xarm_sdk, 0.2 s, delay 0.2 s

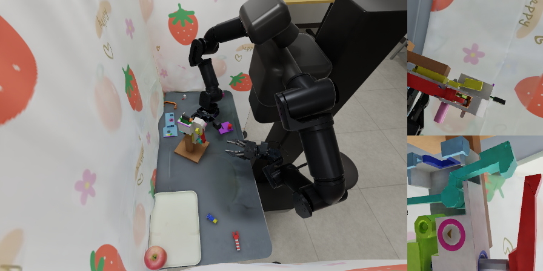R 364 -44 101, 78 63 -6, 12 -6 99, 14. L 155 117 166, 94 -35 -5, -31 -89 33, 38. Camera 323 575 956, -5 -56 -83, -100 10 0
right.set_servo_cartesian([364.1, -44.2, 101.4, 93.2, -6.9, 128.6])
right.set_gripper_position(115)
left.set_servo_cartesian([155.2, 117.1, 166.4, 98.0, -70.5, 62.1])
left.set_gripper_position(306)

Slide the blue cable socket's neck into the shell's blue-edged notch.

right.set_servo_cartesian([330.6, -72.7, 101.5, 93.7, -6.9, 128.5])
right.set_gripper_position(108)
left.set_servo_cartesian([188.1, 157.3, 149.4, 142.4, -67.0, 14.6])
left.set_gripper_position(312)
